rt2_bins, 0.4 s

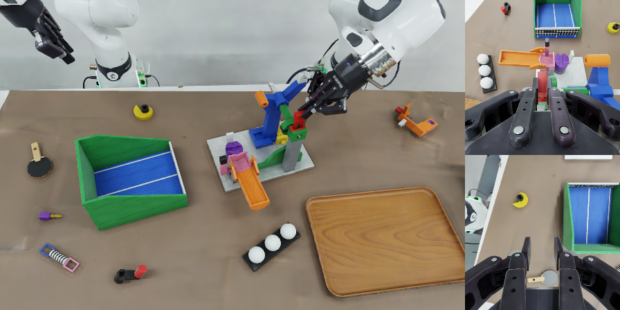R 350 -394 340, -10 32 -94, 95 30 0, 30. L 441 160 242, 20 -67 -72, -96 -28 0, 14. Camera 1030 -45 896, -58 3 -82, 2 100 2

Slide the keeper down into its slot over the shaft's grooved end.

0 128 128 128 128 128 128 168 128 128 121 128 128 128 255
